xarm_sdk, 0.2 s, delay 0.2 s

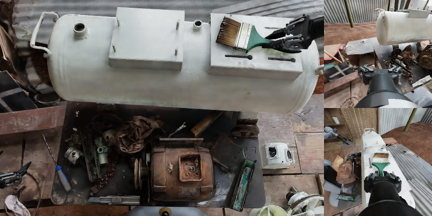R 557 -283 390, 22 67 -71, 95 -31 0, 25. L 288 474 177, 75 -28 -60, -34 -94 1, 102. Camera 102 17 1013, 38 0 -92, -1 -100 0
right.set_servo_cartesian([556.8, -283.4, 389.5, 179.8, -44.5, 72.3])
right.set_gripper_position(211)
left.set_servo_cartesian([288.4, 474.0, 176.9, 178.7, -53.2, -18.9])
left.set_gripper_position(850)

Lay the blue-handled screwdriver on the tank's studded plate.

right.set_servo_cartesian([556.2, -284.1, 391.1, 179.9, -44.9, 72.2])
right.set_gripper_position(368)
left.set_servo_cartesian([269.9, 448.0, 148.9, 175.9, -51.6, -4.9])
left.set_gripper_position(724)
